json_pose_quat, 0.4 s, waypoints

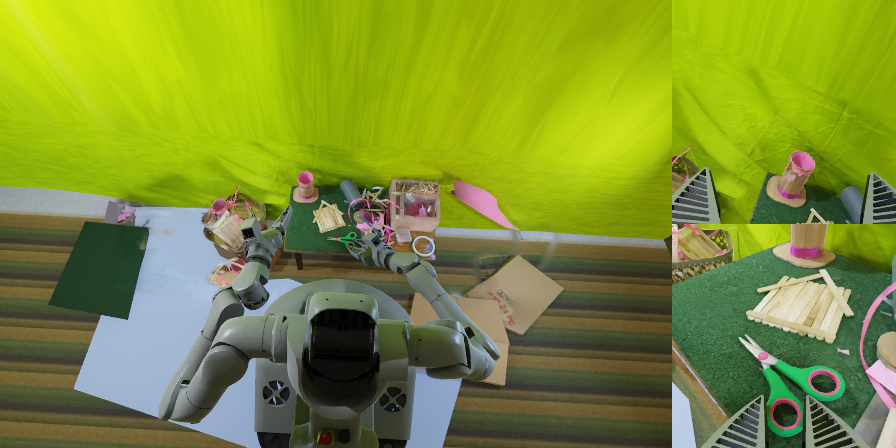R 499 -45 19, 52 56 -64, 73 -68 -1, 28. L 447 237 337, 92 1 -39, 14 -94 30, 119. Camera -156 17 1366, 49 1 -87, 5 -100 2
{"right": {"position": [0.499, -0.045, 0.019], "rotation": [0.172, -0.831, -0.361, -0.386], "gripper": 0.028}, "left": {"position": [0.447, 0.237, 0.337], "rotation": [0.089, 0.821, 0.145, 0.545], "gripper": 0.119}}

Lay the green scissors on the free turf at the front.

{"right": {"position": [0.500, -0.044, 0.029], "rotation": [0.171, -0.831, -0.361, -0.387], "gripper": 0.043}}
